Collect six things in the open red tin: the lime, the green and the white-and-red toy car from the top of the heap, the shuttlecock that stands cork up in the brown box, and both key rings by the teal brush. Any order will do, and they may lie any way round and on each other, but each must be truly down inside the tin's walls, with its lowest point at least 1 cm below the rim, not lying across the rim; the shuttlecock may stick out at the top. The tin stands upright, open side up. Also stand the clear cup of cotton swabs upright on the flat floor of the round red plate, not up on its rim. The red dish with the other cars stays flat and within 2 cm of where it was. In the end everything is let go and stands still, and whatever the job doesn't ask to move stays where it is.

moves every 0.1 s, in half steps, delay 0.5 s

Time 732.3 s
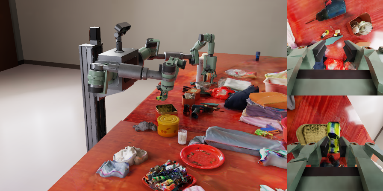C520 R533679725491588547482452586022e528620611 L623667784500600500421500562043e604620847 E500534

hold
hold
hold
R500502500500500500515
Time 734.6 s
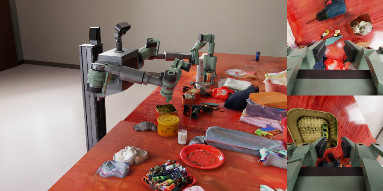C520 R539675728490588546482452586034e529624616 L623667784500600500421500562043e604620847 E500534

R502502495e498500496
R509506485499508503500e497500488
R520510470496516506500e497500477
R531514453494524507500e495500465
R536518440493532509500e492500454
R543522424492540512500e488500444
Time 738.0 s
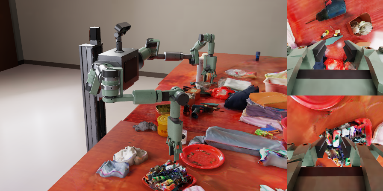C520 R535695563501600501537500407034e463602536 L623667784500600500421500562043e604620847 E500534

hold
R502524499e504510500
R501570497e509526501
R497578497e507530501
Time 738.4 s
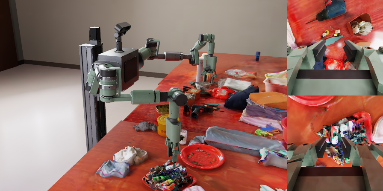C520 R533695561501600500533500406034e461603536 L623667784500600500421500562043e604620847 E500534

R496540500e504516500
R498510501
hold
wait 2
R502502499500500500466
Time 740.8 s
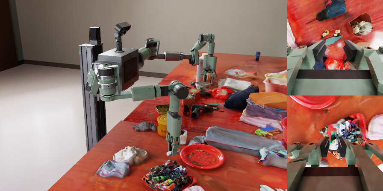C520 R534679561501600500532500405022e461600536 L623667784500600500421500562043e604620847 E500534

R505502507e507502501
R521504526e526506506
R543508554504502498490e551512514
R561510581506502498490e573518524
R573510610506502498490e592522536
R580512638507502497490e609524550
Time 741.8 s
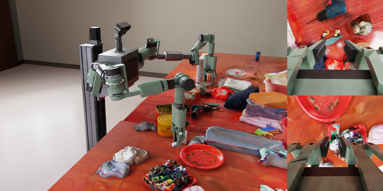C520 R544681578501600504529503405022e476602543 L623667783500600500421500562043e604620847 E500534

R529502730510500503490e610518632
R511498738508500503490e601514647
R488498734506500504490e584512653
R468498723505500502490e565508653
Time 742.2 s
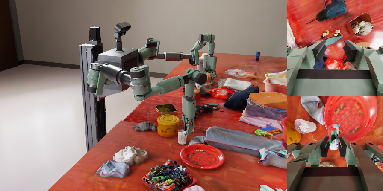C520 R559682611502600509527508404022e497606556 L623667783500600500421500562043e604620847 E500534

R452498710505500502490e548506649
R439498694504500505490e535506643
R433498668e521504632
R432500640502500504490e510502615
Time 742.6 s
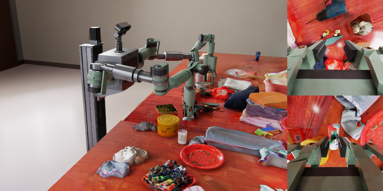C520 R564683665500599515524515404022e521610588 L623667784500600500421500562043e604620847 E500534

R438500612e503502592
R451500581502498504490e499502567
R471502544e499502539
R487502516e500502515
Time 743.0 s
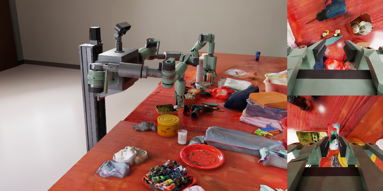C520 R552682706498598518521518404022e530611617 L623667784500600500421500562043e604620847 E500534

hold
hold
hold
hold
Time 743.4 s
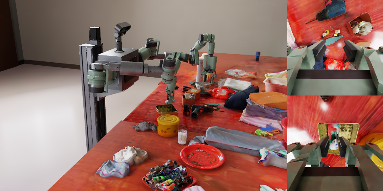C520 R542682724496598519521520404022e531611633 L623667784500600500421500562043e604620847 E500534

R493560499497502499490e498536496
R465666499497506499490e494602490
R446680500501504502490e488614486
R466588501e492558490
R490518502
hold
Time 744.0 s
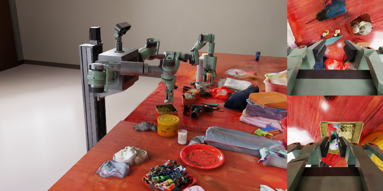C520 R542684724496598519521519404022e531613634 L623667784500600500421500562043e604620847 E500534

hold
hold
R500500500500500500515
R500500500500500500515
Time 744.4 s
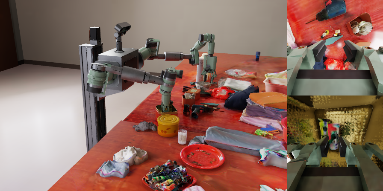C520 R535710724496598519518519404022e529628632 L623667784500600500421500562043e604620847 E500534

R500500500500500500514
R500500500500500500506
hold
hold
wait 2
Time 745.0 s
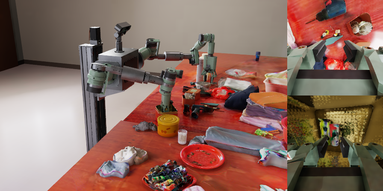C520 R535709724496598519518519404032e529628632 L623667784500600500421500562043e604620847 E500534

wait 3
R506458500e503480501
R516364498e510432504
R513298495e510398509
R501328493e506412509
R498422496e502460504
R500486500
hold
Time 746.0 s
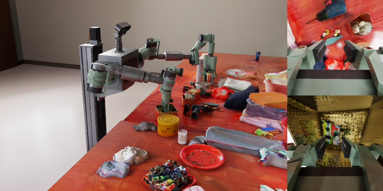C520 R536697724496598519518519404034e530623633 L623667784500600500421500562043e604620847 E500534

hold
hold
R505502491e501500491
R521506472499498498500e500498474
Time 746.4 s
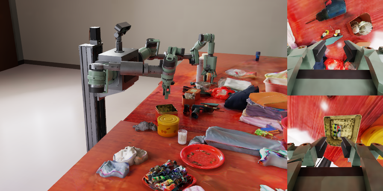C520 R536674724496598519519520404034e531610634 L623667784500600500421500562043e604620847 E500534

R540510445498498496500e501496450
R557514416498500496500e498496427
R569520388498500494500e494494405
R574524364496498495500e487492389
R574526338494498496500e475490376
R567528311493500494500e462490360
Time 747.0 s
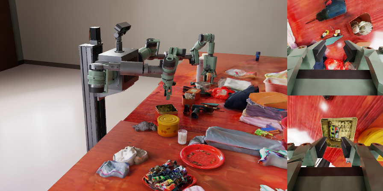C520 R541675718498598518520518404034e531610627 L623667784500600500421500562043e604620847 E500534

R557530289493500494500e445488350
R542530274494500496500e430484349
R521530260493500499500e414482352
R496530256491500499500e397482358
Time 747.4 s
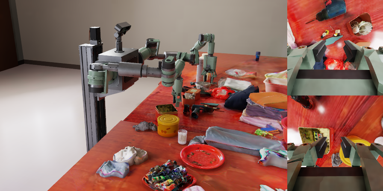C520 R554679694501599516523515404035e528609609 L623667784500600500421500562043e604620847 E500534

R472528255491500499500e381478367
R450524259494502500500e369476380
R428522275494502502500e364476398
R409520286494502502500e357476413
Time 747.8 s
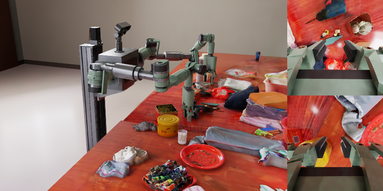C520 R566686642504599510527509404035e513605575 L623667784500600500421500562043e604620847 E500534

R398514308494502502500e357476430
R390510329494502502500e362476448
R389508353e370476462
R391506376497502503500e382478475
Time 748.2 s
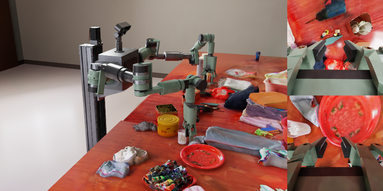C520 R558691598504600505529504404035e492601552 L623667784500600500421500562043e604620847 E500534

R401504400e402482486
R418504425e417484493
R438502448e440488496
R465500473e470494499
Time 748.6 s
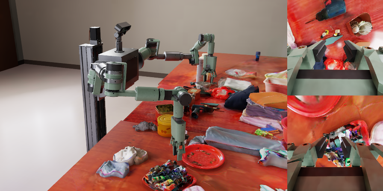C520 R534695555502600501530501405035e460596537 L623667784500600500421500562043e604620847 E500534

R487500490e489498500
hold
hold
hold
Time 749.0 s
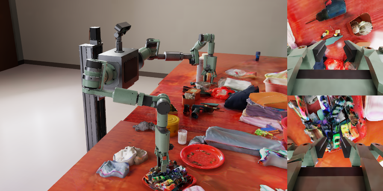C520 R517695539501600500529500404035e443592534 L623667784500600500421500562043e604620847 E500534

hold
R503514501e506506500
R504546500e514520497
R503568501e517530495
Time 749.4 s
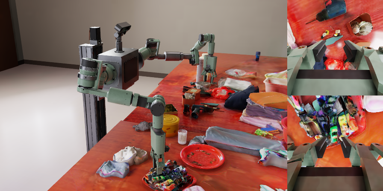C520 R514695537501600500528500404035e439592534 L623667783500600500421500562043e604620847 E500534

R497560503e514528497
R496526502e506514498
R497506499
hold
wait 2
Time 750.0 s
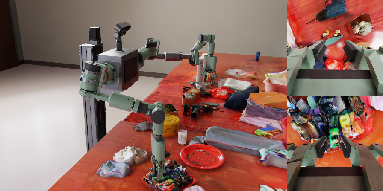C520 R514706537501600501529500404035e441595533 L623667783500600500421500562043e604620847 E500534

R500502500498500501466
R500502500498500501466
R501500502500498500476
R500500500500500500479
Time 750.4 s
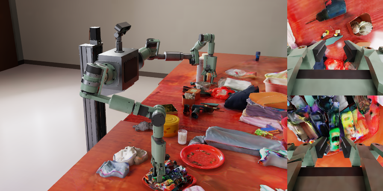C520 R514707537501600501529501404035e441597533 L623667783500600500421500562043e604620847 E500534

R500500500500500500479
R500500500500500500479
hold
hold
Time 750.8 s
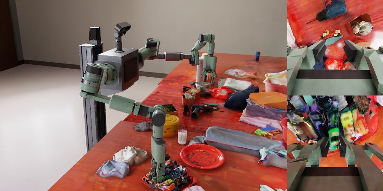C520 R514707537501600500529500404022e441597533 L623667783500600500421500562043e604620847 E500534

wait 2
R502484499e498498501
R506442500e494490500
R509398501e487484501
R504374498e484480502
R496384500e484482502
R496424500e490490502
R498468501e496496502
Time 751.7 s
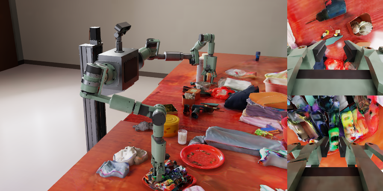C520 R514702537499600500529500404022e441596533 L623667783500600500421500562043e604620847 E500534

R500494500
hold
hold
hold
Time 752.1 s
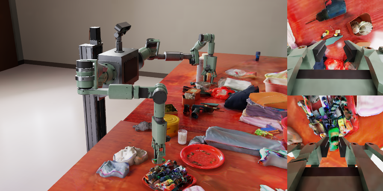C520 R515679537500600500529500404022e438593534 L623667783500600500421500562043e604620847 E500534

R507502506500496500490e506502500
R521506520502486499490e522506500
R542508539502474499490e541512500
R564512562503464497490e564518502
R581514586505452496490e578520507
R592516609507442495490e599524514
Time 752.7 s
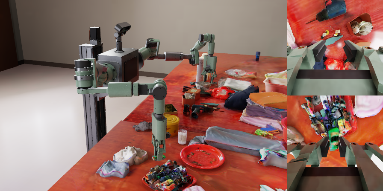C520 R515679537500600500529500404022e440593534 L623667783500600500421500562043e604620847 E500534

R598514628506434493490e609526522
R601514651506424493490e622528534
R596512670507420491490e627526547
R588510693506414489490e631526561
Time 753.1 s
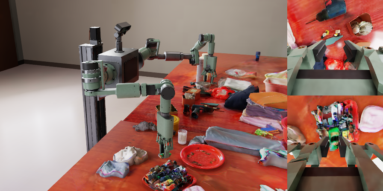C520 R524681548501600503550502413022e448595534 L623667783500600500421500562043e604620847 E500534

R577506708506410489490e635526577
R563500723506408489490e634522594
R540498730505408487490e626520606
R518494735507406486490e614516615
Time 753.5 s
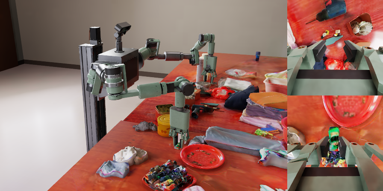C520 R547684582503599510591501458022e475601543 L623667783500600500421500562043e604620847 E500534

R498492732507408486490e603512626
R478492725505410485490e589510632
R459492711505414485490e574508634
R444492702505418487490e561508633
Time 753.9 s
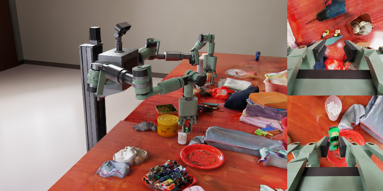C520 R561685628503599517596492526022e502606561 L623667784500600500421500562043e604620847 E500534

R435490680505424487490e545504626
R425492660506432489490e533504618
R427494633504440490490e523502605
R433496612503448490490e514502592
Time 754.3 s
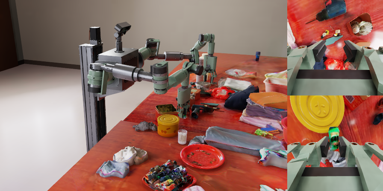C520 R557683675501597523556481581022e521608587 L623667784500600500421500562043e604620847 E500534

R439496590503458492490e509502576
R455498559502472495490e503500550
R473500535501484497490e501500530
R491500515e500500511
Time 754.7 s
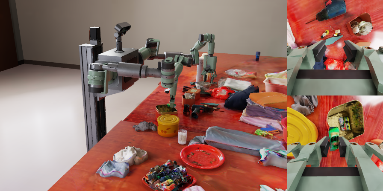C520 R542681709496596526505474596022e529609611 L623667784500600500421500562043e604620847 E500534

hold
hold
hold
hold
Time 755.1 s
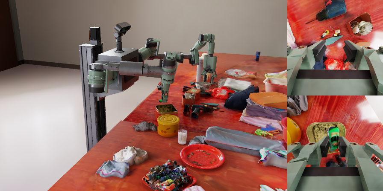C520 R532680723494596527482473595022e531609624 L623667784500600500421500562043e604620847 E500534

R519552510e500540506
R545652525503498501490e494612522
R540676523501498502490e487624527
R512594508e491564515
R498518505
hold
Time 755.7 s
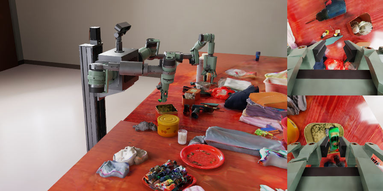C520 R535683725495596527481472594022e531614626 L623667784500600500421500562043e604620847 E500534

hold
hold
R500500500500500500515
R500500500500500500515
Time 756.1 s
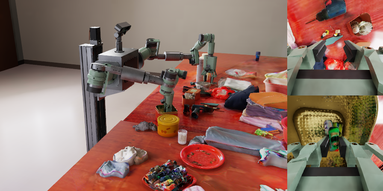C520 R539706727494596527480472594022e529628629 L623667784500600500421500562043e604620847 E500534

R500500500500500500514
R500500500500500500507
hold
hold
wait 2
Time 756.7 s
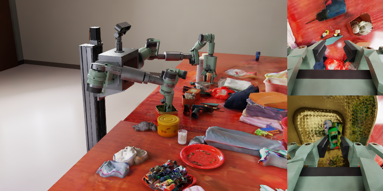C520 R539706728494596527481472594034e529628629 L623667784500600500421500562043e604620847 E500534

hold
hold
hold
R504474498e503486501
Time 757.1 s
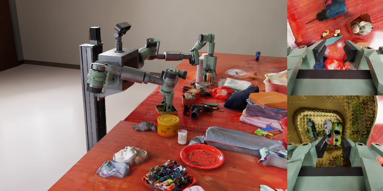C520 R539706728494596527481472594034e529627629 L623667784500600500421500562043e604620847 E500534

R512404497500502500500e508452503
R513328495e510414509
R503288490e506394510
R488306486e502402510
R485372491499498498500e499434507
R493448494e500472504
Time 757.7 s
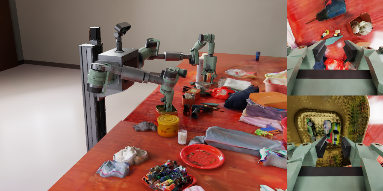C520 R540701728494596527481472594034e530624629 L623667784500600500421500562043e604620847 E500534

R499490498
hold
hold
hold
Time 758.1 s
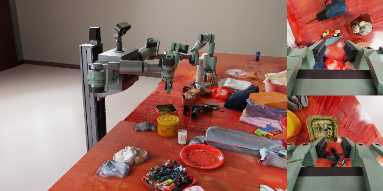C520 R539662726494596527481472594034e531606631 L623667784500600500421500562043e604620847 E500534

R503502497e500504496
R509508485499510503500e501506487
R520514470497522503500e500508474
R529518456497528503500e500510463
R536526440496536506500e500514452
R541532425492546507500e497516445
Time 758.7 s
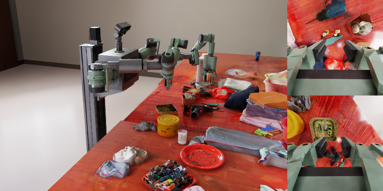C520 R538658725495596527480473594034e531603630 L623667784500600500421500562043e604620847 E500534

R541534416492552507500e495516439
R540538408492554507500e492518432
R539544395490558508500e488520427
R535546391490562508500e485522426
